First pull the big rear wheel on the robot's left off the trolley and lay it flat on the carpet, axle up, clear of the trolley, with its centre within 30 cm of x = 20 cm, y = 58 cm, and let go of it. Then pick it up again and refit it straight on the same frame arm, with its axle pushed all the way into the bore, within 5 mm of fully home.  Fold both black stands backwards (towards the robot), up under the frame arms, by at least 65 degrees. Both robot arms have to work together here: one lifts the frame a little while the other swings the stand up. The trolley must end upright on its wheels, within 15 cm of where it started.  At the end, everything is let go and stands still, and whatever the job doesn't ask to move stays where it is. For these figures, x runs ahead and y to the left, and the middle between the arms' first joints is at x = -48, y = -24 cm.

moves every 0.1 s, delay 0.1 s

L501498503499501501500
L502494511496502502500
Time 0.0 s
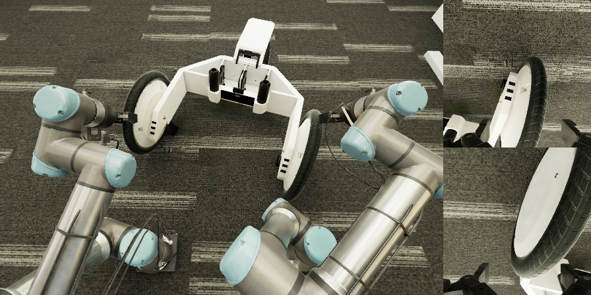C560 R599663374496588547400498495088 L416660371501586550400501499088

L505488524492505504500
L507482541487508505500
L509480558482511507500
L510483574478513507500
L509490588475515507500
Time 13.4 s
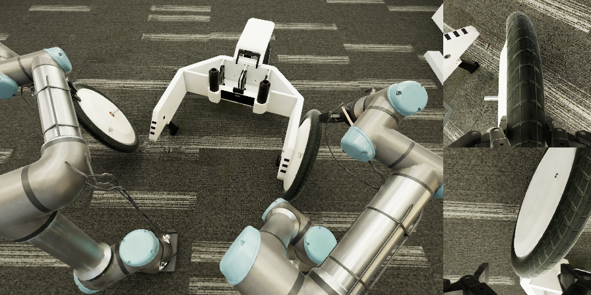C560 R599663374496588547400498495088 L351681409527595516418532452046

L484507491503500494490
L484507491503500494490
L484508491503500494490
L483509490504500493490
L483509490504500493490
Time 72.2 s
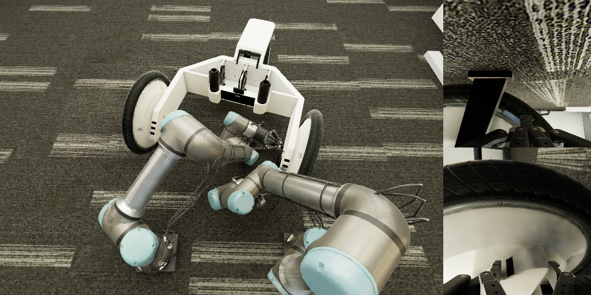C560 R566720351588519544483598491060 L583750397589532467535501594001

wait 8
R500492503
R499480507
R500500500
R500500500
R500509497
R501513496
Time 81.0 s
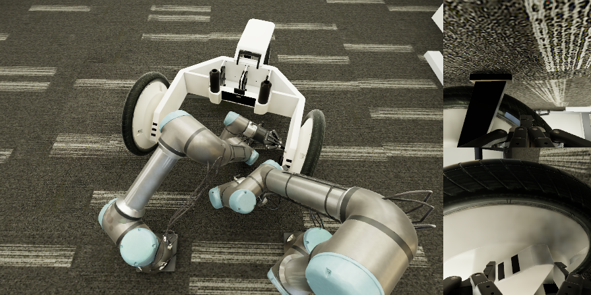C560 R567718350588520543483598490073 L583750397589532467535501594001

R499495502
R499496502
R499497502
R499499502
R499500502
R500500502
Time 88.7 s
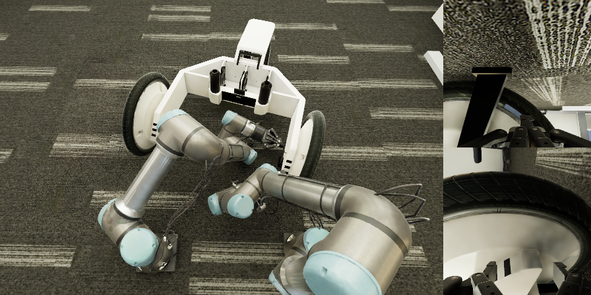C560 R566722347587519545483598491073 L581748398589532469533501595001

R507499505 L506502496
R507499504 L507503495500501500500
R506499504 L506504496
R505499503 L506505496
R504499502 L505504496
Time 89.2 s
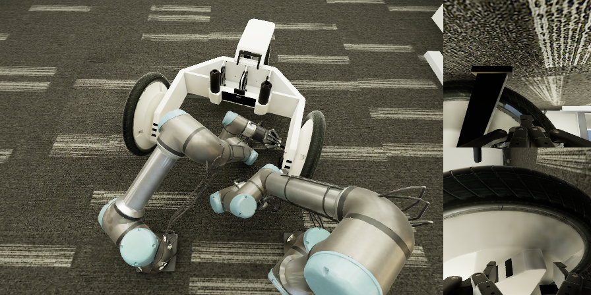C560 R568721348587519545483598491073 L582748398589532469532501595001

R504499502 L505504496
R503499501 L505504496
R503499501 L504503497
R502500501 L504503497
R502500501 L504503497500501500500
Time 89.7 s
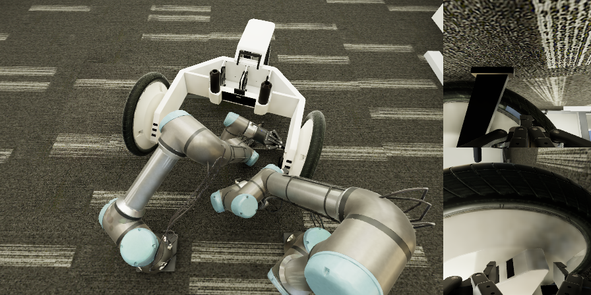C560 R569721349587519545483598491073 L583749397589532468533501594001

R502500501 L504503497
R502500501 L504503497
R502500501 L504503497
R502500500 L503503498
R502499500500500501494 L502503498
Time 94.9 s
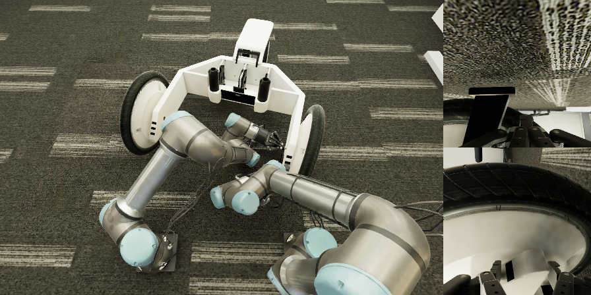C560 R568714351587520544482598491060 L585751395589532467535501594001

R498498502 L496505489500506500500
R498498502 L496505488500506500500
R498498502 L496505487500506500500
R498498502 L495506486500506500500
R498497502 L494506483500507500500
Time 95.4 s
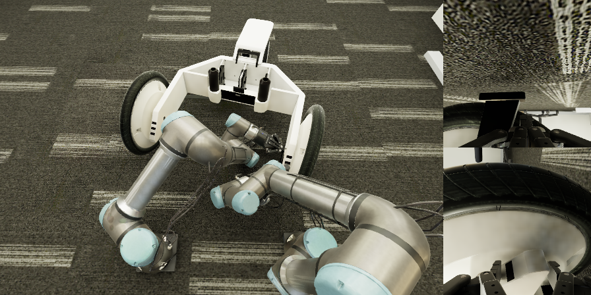C560 R568714351587520544482598491060 L583752392586532461541501591001

R498497502 L494507480500509500500
R498497502 L495506482500508500500
R498497502 L494505480500508500500
R498497503 L494505479499509500500
R498497503 L494504476499509500500
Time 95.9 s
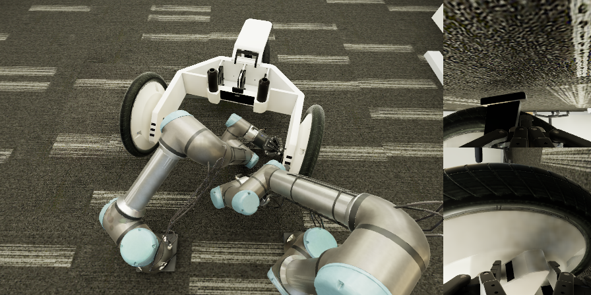C560 R568714350587520544482598491061 L582754388583533455547500588000

R498497503 L493504475499510500500
R498497503 L492503474499511500500
R498497503 L492502473499511500500
R498497503 L492500473499511500500
R498497503 L492499473500511500500
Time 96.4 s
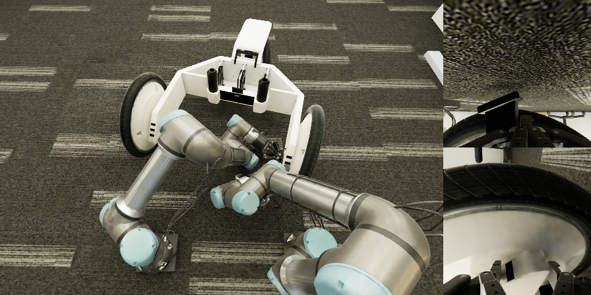C560 R568714350587520544482598491060 L580755381578533447556501583000

R498497503 L492497473500511500500
R498497503 L492496473500511500500
R498497503 L492494473499511500500
R498497503 L492493474499511500500
R498497503 L492492474499511499500
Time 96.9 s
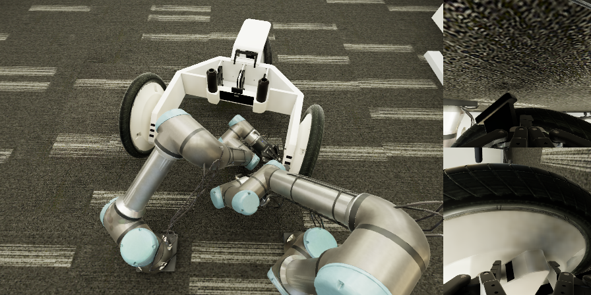C560 R568714350587520544482598491060 L577754374572533439564501576000

R498497503 L493491475499510499500
R498497503 L494492480499508499500
R498497503 L495491481499508500500
R498497503 L494490481500508500500
R498497503 L494488480500509500500
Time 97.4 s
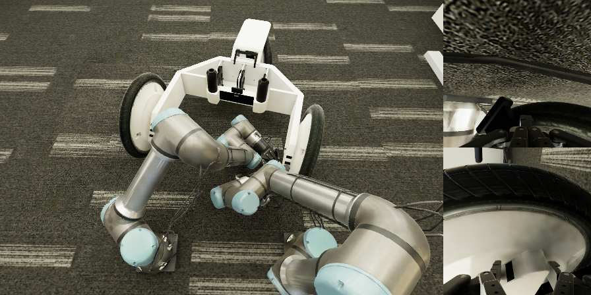C560 R568714350587520544482598491060 L575752367566532432571501570000

R498497503 L494487479500510500500
R498497503 L494485479500511500500
R498497503 L494484480500511500500
R498497503 L494483480500511500500
R498497503 L495481481500511500500
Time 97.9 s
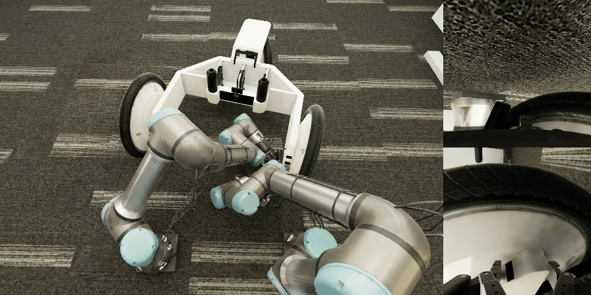C560 R568714350587520544482598491060 L573748362559532426578501562000

R498497503 L496485485500508500500
R498497503 L498489490500506500500
R498497503 L499493494500503500500
R498497503 L500495496
R498497503 L501497497
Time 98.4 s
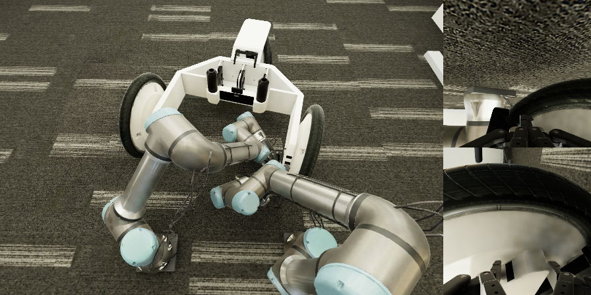C560 R568714350587520544482598491060 L572745358553533422583501556000

R498497503 L501498498
R498497503 L501498498
R498497503 L501498498
R498497503 L501498498
R498497503 L501498498
R498497503 L501498498
R498497503 L501498498
R498497503 L501498498
R498497503 L501498498
R498497503 L501498498
R498497503 L496498511499498500500
R498497503 L486498534499494500500
R498497503 L481498546499492499500
R498497502 L483499543500493499500
R498497502 L488501530500495500500
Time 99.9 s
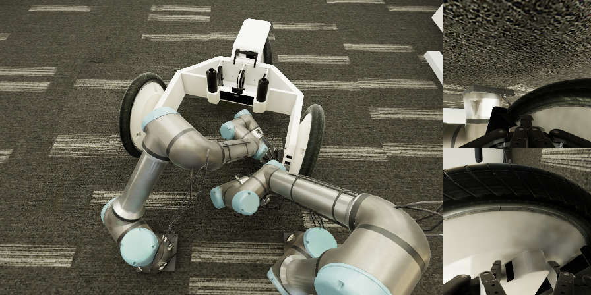C560 R568714350587520544482598491060 L570744363556532423581501559000

R498497502 L493501517
R498497502 L497501509
R498497502 L498501504
R498497502 L499501502
R498497502
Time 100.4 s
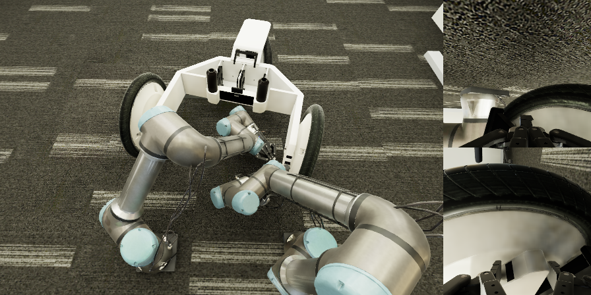C560 R568714350587520544482598491060 L567744369558532425579501562000

R498497502
R498497502
R498497502
R498497502
R498497502
R498497502
R498497502
R500506501
R503523498
R505531496
R504528497
R503520498
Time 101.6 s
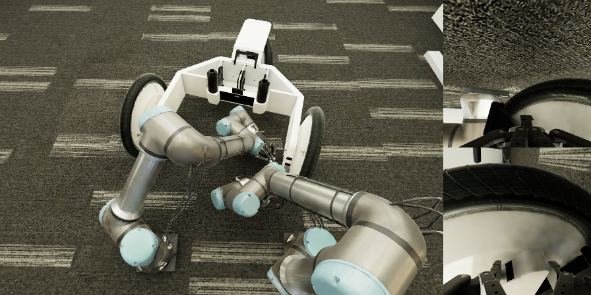C560 R569717350587520544482598491060 L567744369558532425579501562000

R502517498
R501511499
R500506500
R500505500
R499503501
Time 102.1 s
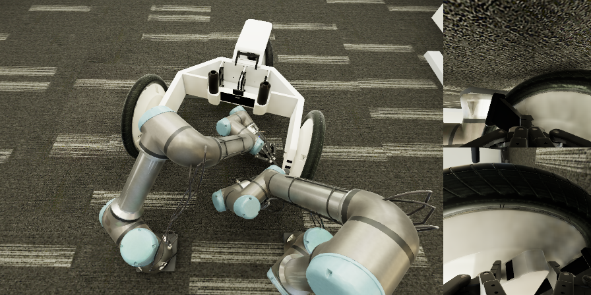C560 R570722349587520544482598491060 L567744369558532425579501562000

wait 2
R499499501
R499499502
R499499502
R499499502
R499498502
R498498501
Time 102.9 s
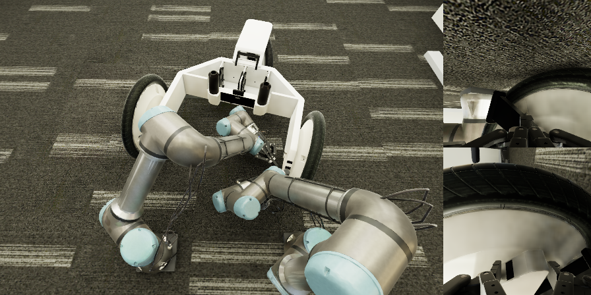C560 R570722349587520544482598491060 L567744369558532425579501562000

R498498501
R498498501500499499521
R498498501500499499521
R499499501500499499521
R499498501500499499521
R499498501500499500519
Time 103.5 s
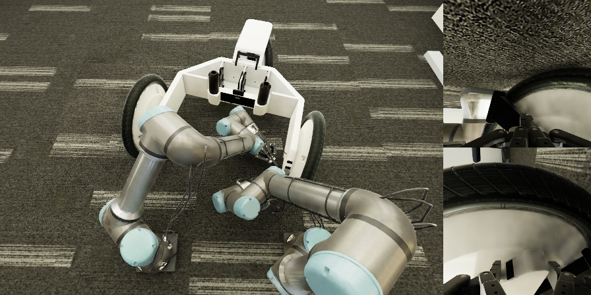C560 R570722349587520545483598491070 L567744369558532425579501562000

hold
hold
hold
hold
hold
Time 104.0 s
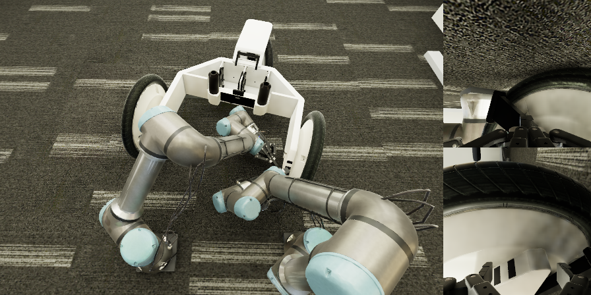C560 R570722349587520545482598491080 L567744369558532425579501562000

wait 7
R493502496
R479503486
R466503475
R464501471
R471500476
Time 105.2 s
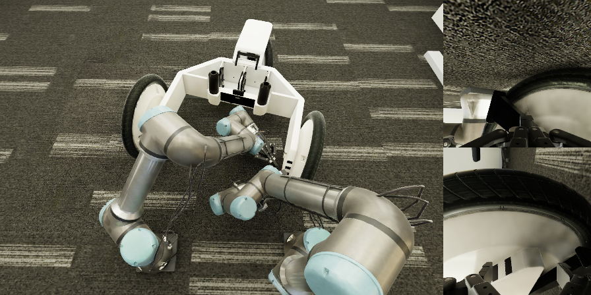C560 R566723346587520545482598491080 L567744369558532425579501562000

R481499483
R490499491
R495499495
R498500498
hold
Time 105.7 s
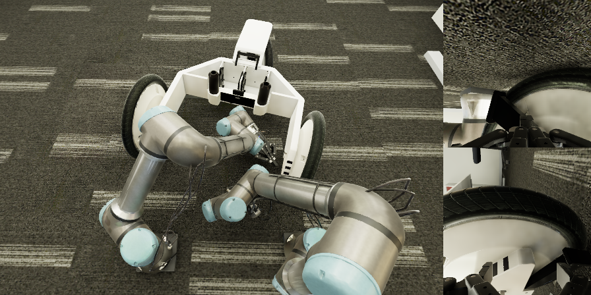C560 R560722341587520545482598491080 L567744369558532425579501562000

hold
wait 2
L499496502
L495484508500498504500
L488465516500496509500
L479442525500492515500
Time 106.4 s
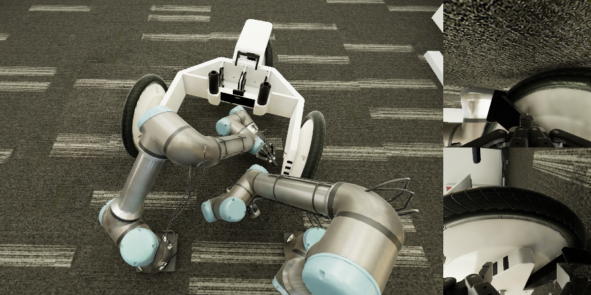C560 R560723341587520545482598491080 L566743370558533425578502562000

L467419532500488521500
L453399536499484527500
L439382537499480531500
L449405528499483525500
L438397524499480526500
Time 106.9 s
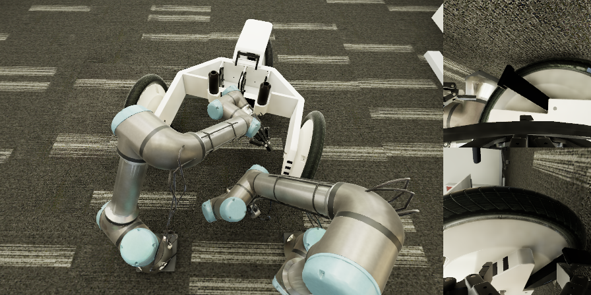C560 R560723341587520545482598491080 L556719379558545432568520571000

L428391518499477527500
L440413512500481522500
L429404507499477524500
L420401500499475525500
L435421498499479519500
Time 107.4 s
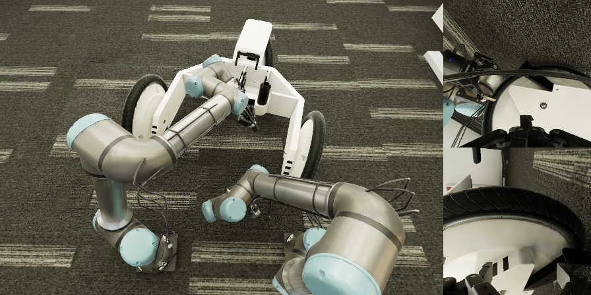C560 R560723341587520545482598491080 L536689384558559444544535583000

L428418492500477520500
L426421487500476519500
L424423483500475519500
L430431482500477517500
L445447484500481513500
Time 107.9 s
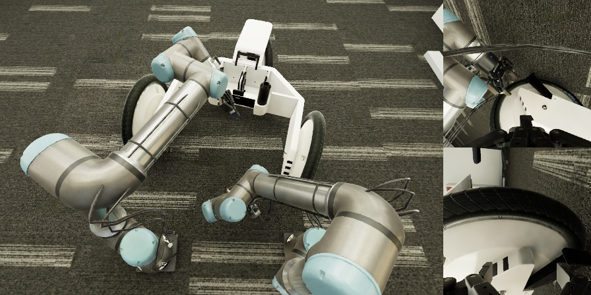C560 R560723341587520545482598491080 L515665381556571457514543589000

L463465488500487508500
L478480493500492505500
L489490496500496502500
L495495498
L498498499
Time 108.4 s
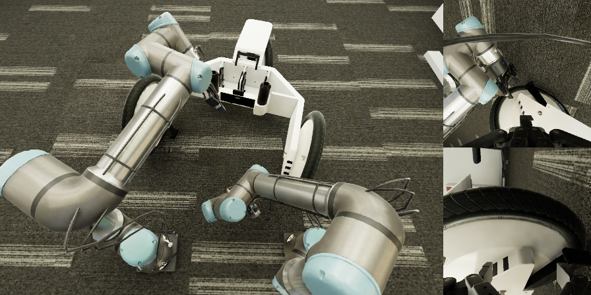C560 R560723341587520545482598491080 L504654377555576464498544590000

hold
hold
L495501505500498502500
L481505519500492507500
L458511538500483515500
L431516560500472523500
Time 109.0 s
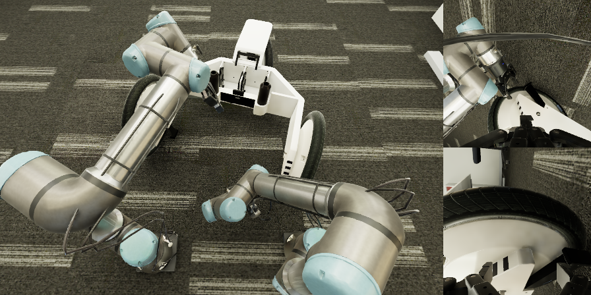C560 R560723341587520545482598491080 L501654378554577466495543590000

L401520578500461531500
L415516565500467526500
L394515572500460530500
L375513573501455532500
L396510558501463526500
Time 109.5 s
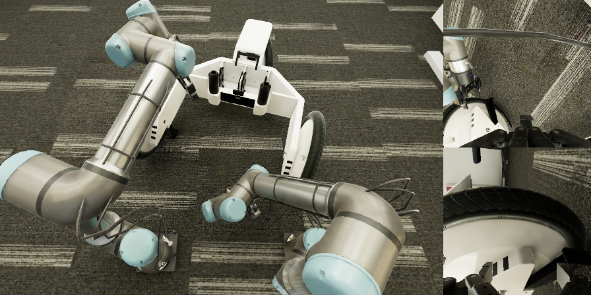C560 R560723341587520545482598491080 L476659397540590482454537581000

L378507558501458528500
L369503554502456528500
L395502541502465522500
L391499536503464522500
L400497529503467520500
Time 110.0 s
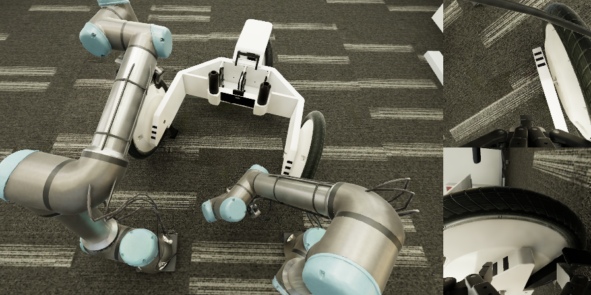C560 R560723341587520545482598491080 L440661413517598495417517553000

L416497522502473517500
L440498515502481512500
L463499509501488507500
L481500505500494504500
L491500503500497502500
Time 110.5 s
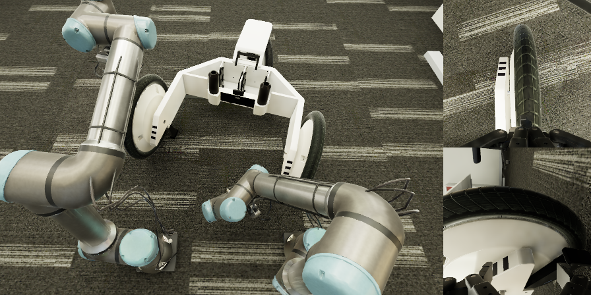C560 R560723341587520545482598491080 L417660418503600499405503530000

L496501502
L499501501
hold
hold
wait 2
L501502500500500499540
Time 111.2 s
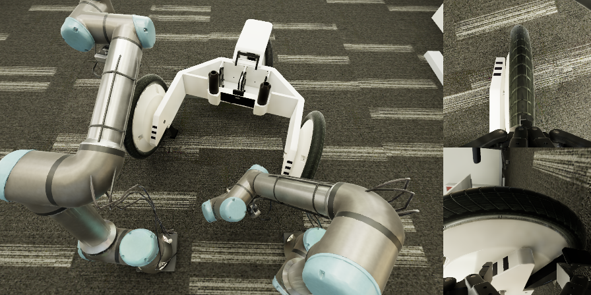C560 R560723341587520545482598491080 L416660419501600499404501528000

L502504499500500499540
L502506499500500499540
L501508499500500499540
L501510498500500499540
L500512499500500500540
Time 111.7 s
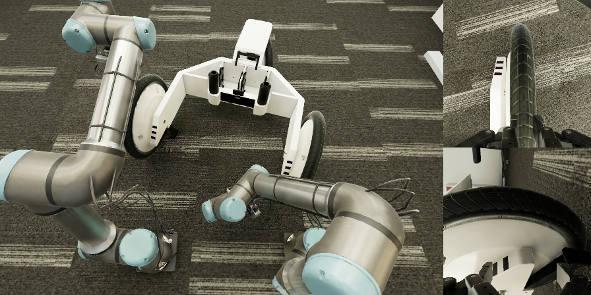C560 R560723341587520545482598491080 L416661419502600499404502528030

L500516499500500500540
L500518499500500500540
L500519499500500500536
L500515499500500500526
L500515499500500500511
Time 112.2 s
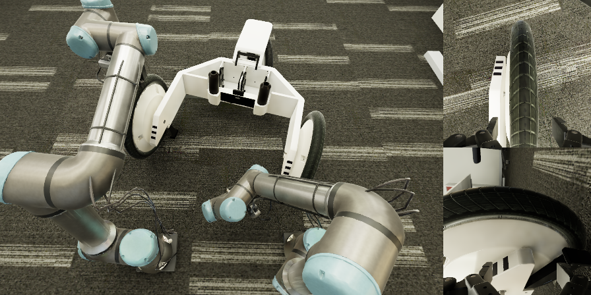C560 R560723341587520545482598491080 L416666419502600499404502528074

L500514499
L500514499
L500513499
L500513498
L500512498
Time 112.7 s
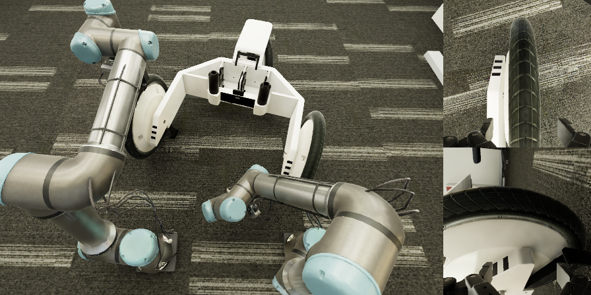C560 R560723341587520545482598491080 L416670419502600499404502528080

L500509499
L500508499
L500507499
L500507499
L500507499
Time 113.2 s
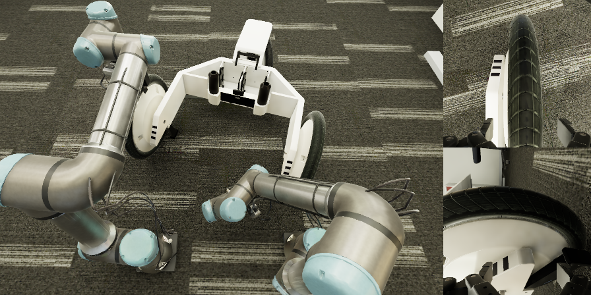C560 R560723341587520545482598491080 L416673419502600499404502528080

L500506499
L500506499
L500505499
L500505499
L500504499
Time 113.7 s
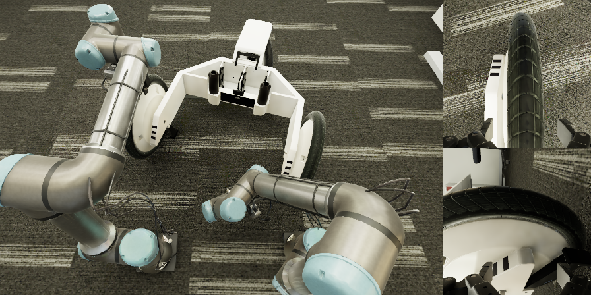C560 R560723341587520545482598491080 L416675419502600499404502528080

L500504499
L500504499
L500503499
L500503499
L500503499
